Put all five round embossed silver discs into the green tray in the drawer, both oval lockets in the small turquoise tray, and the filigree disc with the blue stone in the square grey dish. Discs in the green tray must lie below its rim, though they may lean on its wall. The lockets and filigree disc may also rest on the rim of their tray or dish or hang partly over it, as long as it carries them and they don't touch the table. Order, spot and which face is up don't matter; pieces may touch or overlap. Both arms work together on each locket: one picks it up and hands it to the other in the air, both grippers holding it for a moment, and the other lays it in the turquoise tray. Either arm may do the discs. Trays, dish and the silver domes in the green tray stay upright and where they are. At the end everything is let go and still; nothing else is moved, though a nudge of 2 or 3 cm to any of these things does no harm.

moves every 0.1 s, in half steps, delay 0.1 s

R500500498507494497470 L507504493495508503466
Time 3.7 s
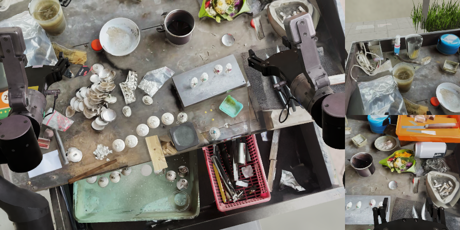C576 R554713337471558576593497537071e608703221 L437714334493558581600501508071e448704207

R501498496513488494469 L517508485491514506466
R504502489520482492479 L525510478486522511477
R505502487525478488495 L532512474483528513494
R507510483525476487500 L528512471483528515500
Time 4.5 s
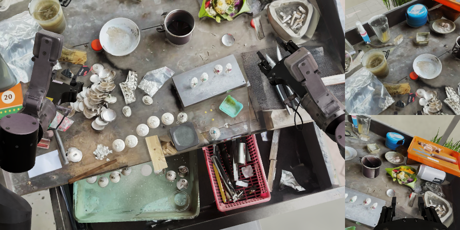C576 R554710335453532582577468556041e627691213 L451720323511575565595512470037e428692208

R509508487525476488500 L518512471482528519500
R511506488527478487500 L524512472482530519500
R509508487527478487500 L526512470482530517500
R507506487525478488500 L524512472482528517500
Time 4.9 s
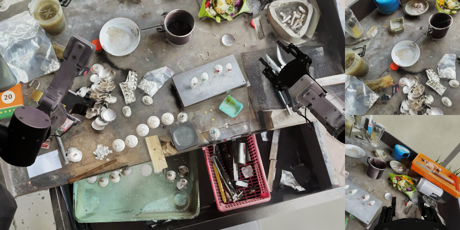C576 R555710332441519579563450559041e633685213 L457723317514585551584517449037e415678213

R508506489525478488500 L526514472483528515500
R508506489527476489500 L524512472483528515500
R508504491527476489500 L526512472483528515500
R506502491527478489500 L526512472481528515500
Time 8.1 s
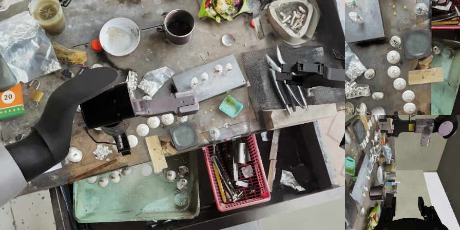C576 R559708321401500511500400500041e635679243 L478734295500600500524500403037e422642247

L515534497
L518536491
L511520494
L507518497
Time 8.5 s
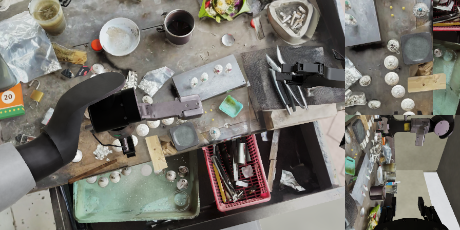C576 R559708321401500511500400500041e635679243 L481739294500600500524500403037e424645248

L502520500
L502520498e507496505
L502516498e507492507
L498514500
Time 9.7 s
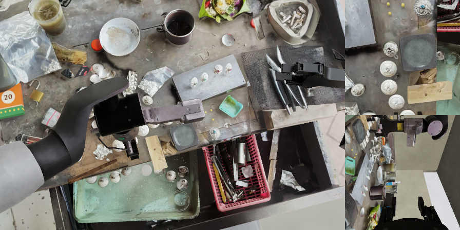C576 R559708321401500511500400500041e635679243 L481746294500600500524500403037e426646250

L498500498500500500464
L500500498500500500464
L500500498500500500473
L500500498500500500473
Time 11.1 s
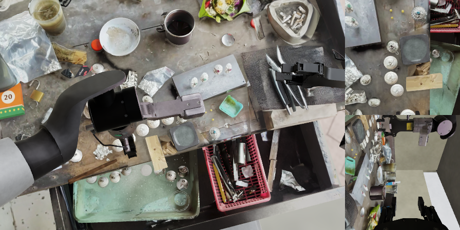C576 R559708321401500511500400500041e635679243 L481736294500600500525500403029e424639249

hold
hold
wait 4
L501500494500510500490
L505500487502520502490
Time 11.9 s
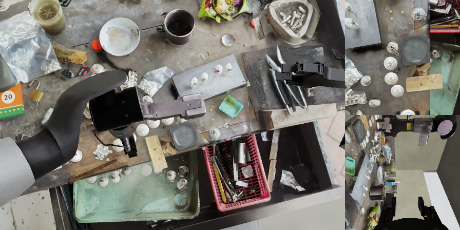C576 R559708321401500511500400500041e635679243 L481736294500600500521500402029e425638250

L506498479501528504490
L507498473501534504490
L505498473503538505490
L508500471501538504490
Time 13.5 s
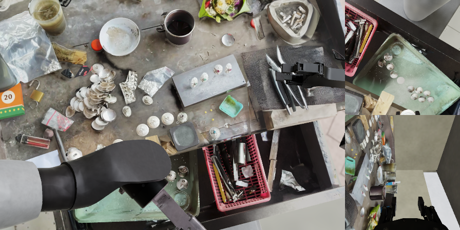C576 R559708321401500511500400500041e635679243 L488735273495599512424504435029e431621252

L507506475501536504490
L505508474501538504490
L504510480501538504490e500506502
L504512480501536504490e496514501
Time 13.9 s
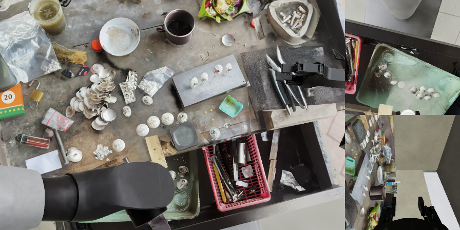C576 R559708321401500511500400500041e635679243 L489737269495599515409502459029e432621253

L507536477500520500490
L505560473498508500490
L505560474498504502490
L503562486e497570506
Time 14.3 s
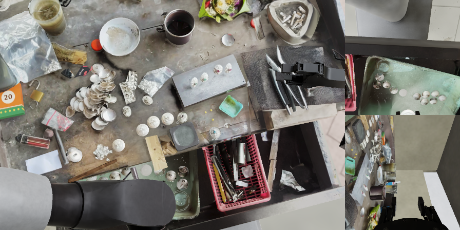C576 R559708321401500511500400500041e635679243 L490746265496599515405501469029e433629255

L501570496e490582498
L502576492
L501548496
L498550498e494556491
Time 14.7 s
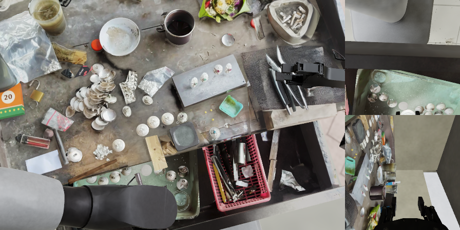C576 R559708321401500511500400500041e635679243 L491758264496599515405501469029e433641255

L500558500e490568486
L500562492
L501550496
L500528498
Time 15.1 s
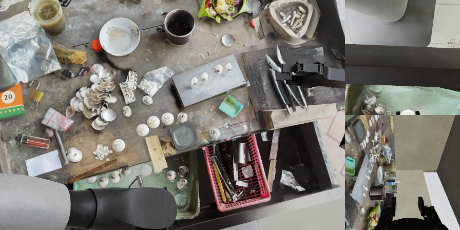C576 R559708321401500511500400500041e635679243 L491769265496599515405501469029e433651254

L498524498e487536481
L500526500e484542477
L499526494
L500520498
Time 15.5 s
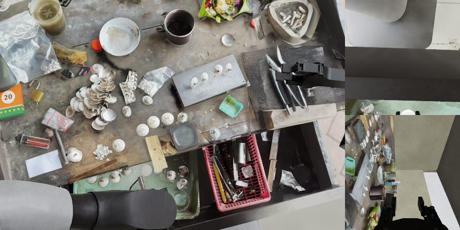C576 R559708321401500511500400500041e635679243 L491774264496599515405501470029e432657252

L500516502
L500516500e491526484
L500516498e490530480
L499518496
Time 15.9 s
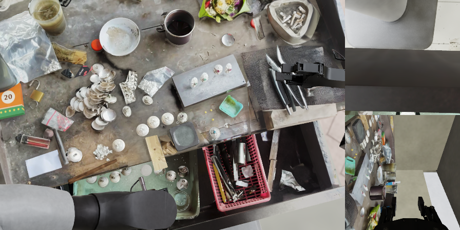C576 R559708321401500511500400500041e635679243 L491777265496599515405501470029e432660250

L498512500
L500504502
hold
hold
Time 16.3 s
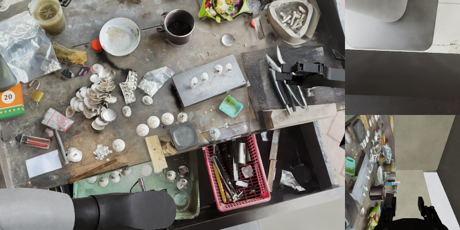C576 R559708321401500511500400500041e635679243 L490778265496599515405501469029e432662249

hold
L500498500500500500514
L500498500500500500508
L500474500500500500506
L500450500
L499416504e465462489
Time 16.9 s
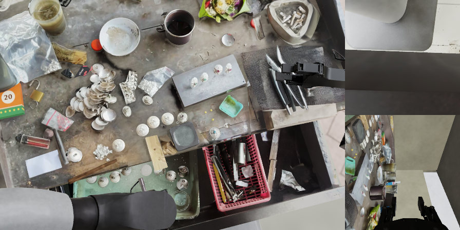C576 R559708321401500511500400500041e635679243 L491773264496599514405501470037e430659249

L499392504e460448488
L501384504
L501382506
L501388518
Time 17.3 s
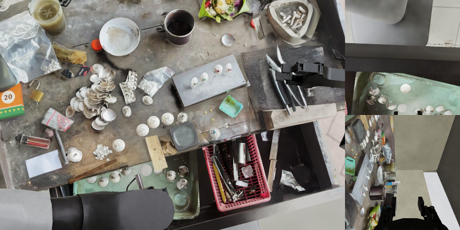C576 R559708321401500511500400500041e635679243 L490751264496599514405500469037e424649247

L504394533502498498500
L503430535503482496500e501442506
L502466531503468496500e510458512
L498484530500464498500
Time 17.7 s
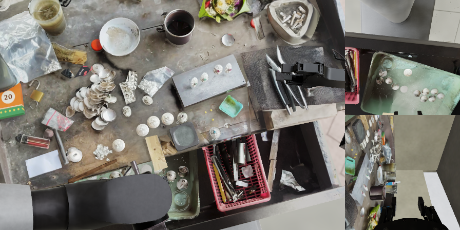C576 R559708321401500511500400500041e635679243 L491737269496599513409502458037e422640247

L500490533498462498500
L501494535498462498500
L503498535499462496500e516490513
L503500535499462496500e517486516
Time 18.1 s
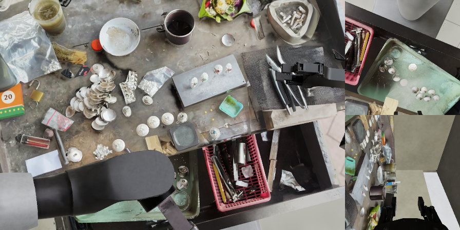C576 R559708321401500511500400500041e635679243 L492736275496599510425503434037e424639249

L498498544500464498500
L502500541498462498500
L505502540498462498500
L505502538498462498500
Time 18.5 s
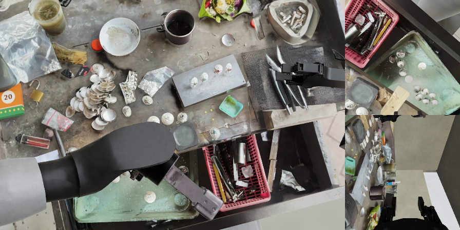C576 R559708321401500511500400500041e635679243 L492735283495600508446504416037e427639251

L503502537497462495500e516500511
L503502537497462495500e516500511
L498500544500462498500
L502500541498462498500
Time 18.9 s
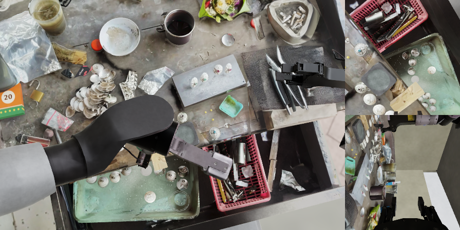C576 R559708321401500511500400500041e635679243 L492736291496600505471503404037e430642253

L505502538498462498500
L505502538499462496500
L503502535497464495500
L502502523498476498500e513500509
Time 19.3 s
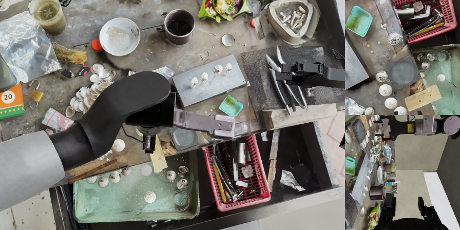C576 R559708321401500511500400500041e635679243 L493736299498600502498502400037e433645255

L502502519500482498500e511498508
L498500520500482500500
L500500520498480500500
L503502517498484498500
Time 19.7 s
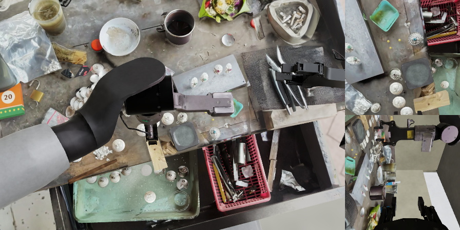C576 R559708321401500511500400500041e635679243 L494736302499600501512501401037e435646256

L502502511500490498500
L500500508500490500500
L500500510498486500500
L501500515498484500500
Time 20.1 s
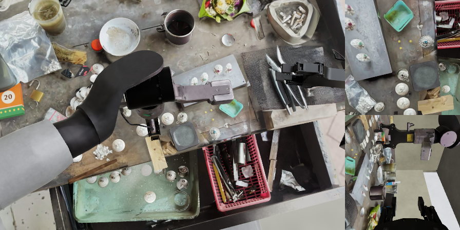C576 R559708321401500511500400500041e635679243 L494736304500600500520500402037e436648256

L500502510500490500500
Le504490503
Le502488502
L495498503
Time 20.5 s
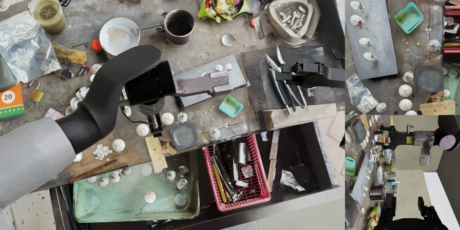C576 R559708321401500511500400500041e635679243 L494736305500600500524500403037e437648257

hold
hold
hold
L500514500
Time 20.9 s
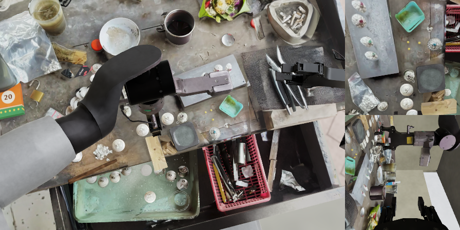C576 R559708321401500511500400500041e635679243 L494736306500600500524500403037e437648257

L498526502
L498530500
L498518500
L500516500
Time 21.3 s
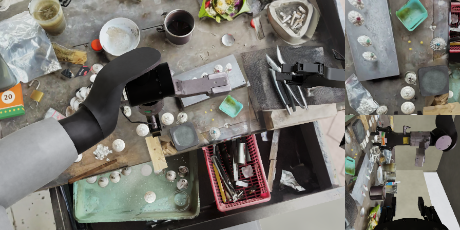C576 R559708321401500511500400500041e635679243 L494741306500600500524500403037e438650257

L500516500
L500518498e506496503
L500516500e506494503
L495514503
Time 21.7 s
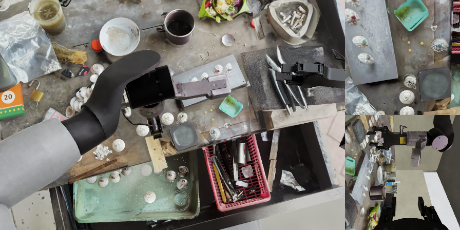C576 R559708321401500511500400500041e635679243 L494744306500600500524500403037e439650257

L498514502
L500510498
L500504498
hold
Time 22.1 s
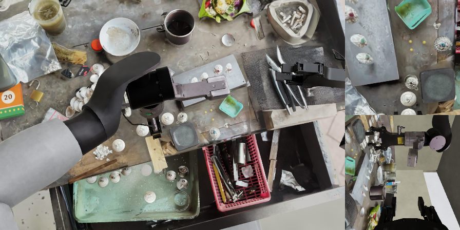C576 R559708321401500511500400500041e635679243 L494745306500600500524500403037e439651257

hold
L500502500500500500464
L500502500500500500464
L500502500500500500473
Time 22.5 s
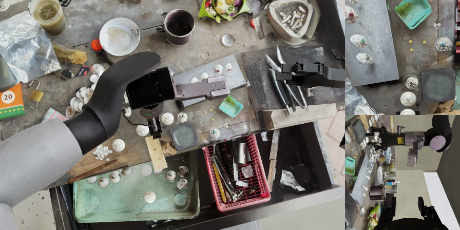C576 R559708321401500511500400500041e635679243 L494745306500600500524500403029e439650258

L500502500500500500473
L500500500500500500473
L500482500
L500462500
L498450502
L497448504
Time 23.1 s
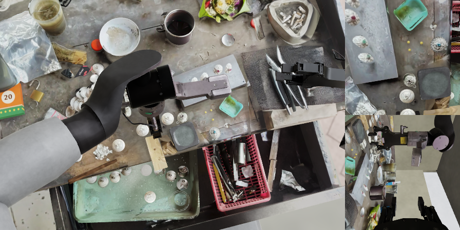C576 R559708321401500511500400500041e635679243 L494740306500600500524500403029e438648258

L500466502
L500486502
L498496500
L498496500
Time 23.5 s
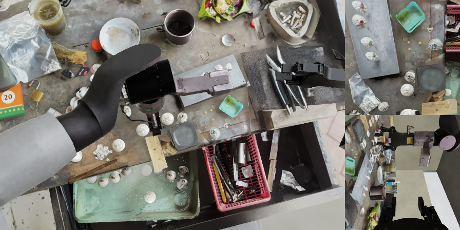C576 R559708321401500511500400500041e635679243 L494736306500600500524500403029e437644257

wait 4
L498500491500510500490
L496500481502520500490
L490500469502528502490
L489500463501536504490
L487500463503538505490
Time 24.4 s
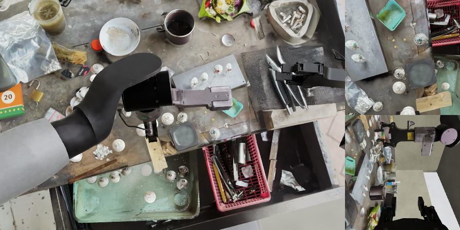C576 R559708321401500511500400500041e635679243 L493736301499600502505502400029e434641256

L487500461503538505490
L488500459501538504490e487466493
L488500459501538504490
L484500464503538505490
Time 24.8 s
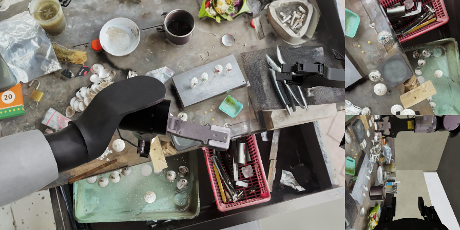C576 R559708321401500511500400500041e635679243 L491736293497600504477503403029e431635254

L487500463503538505490
L489500461501536504490
L490500459501536504490
L488500459501538504490
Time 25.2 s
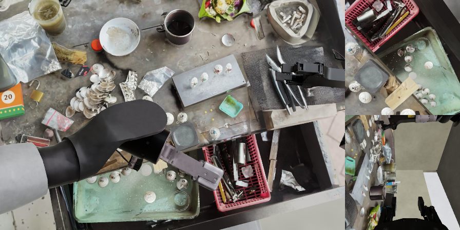C576 R559708321401500511500400500041e635679243 L489736285495600507452504413029e429630253

L488500459501538504490
L487500461503538505490
L489500461503538505490
L490500459501536504490
